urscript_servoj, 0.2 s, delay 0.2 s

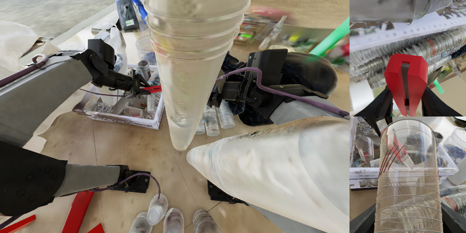R joints 6 76 58 -20 -50 -48, 335 -64 268, 42 82 -39, 90 -33 28, 56. L joints 5 90 78 -54 38 -92, 366 157 225, 38 -58 -72, 91 11 39, 27. Camera 56 -3 557, 47 7 -88, 7 -100 -4
servoj([0.1065, 1.3242, 1.0113, -0.3425, -0.8741, -0.8395]) # right
rq_move(95) # right
servoj([0.0881, 1.5750, 1.3672, -0.9352, 0.6647, -1.6113]) # left
rq_move(178) # left

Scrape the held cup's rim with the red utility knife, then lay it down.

servoj([0.1079, 1.3232, 1.0127, -0.3387, -0.8787, -0.8376]) # right
rq_move(99) # right
servoj([0.0985, 1.5416, 1.2402, -0.6696, 0.7379, -1.6059]) # left
rq_move(210) # left
